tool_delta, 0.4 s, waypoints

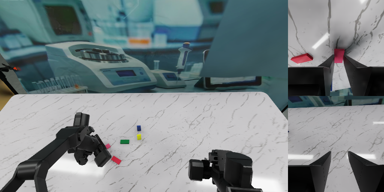R 235 573 216, 8 66 75, 100 -1 -10, 35. L -200 688 325, 32 91 26, -63 -1 78, 16. Camera 704, -1 72 69, 100 2 0

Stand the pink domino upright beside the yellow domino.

R500500500500500500499 L496498495500501501494
